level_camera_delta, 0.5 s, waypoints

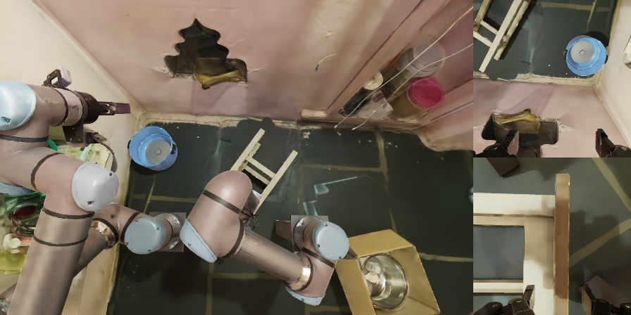R -102 1246 -15, -1 100 -2, -59 -2 -81, 57. L -367 573 303, 1 89 45, -100 1 0, 87. Camera 1626, -1 97 26, 100 1 0

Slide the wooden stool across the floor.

R503559494500501500484
